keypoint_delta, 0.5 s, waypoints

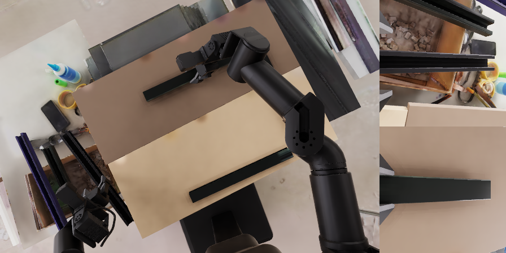R -15 866 224, -46 86 -20, -42 -1 91, 37. L -369 884 -179, -31 87 39, 78 0 62, 73. Camera 919, -3 100 4, 100 3 0

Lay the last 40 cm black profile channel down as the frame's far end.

R498510499487501533518501466 L500500500504500503496500497
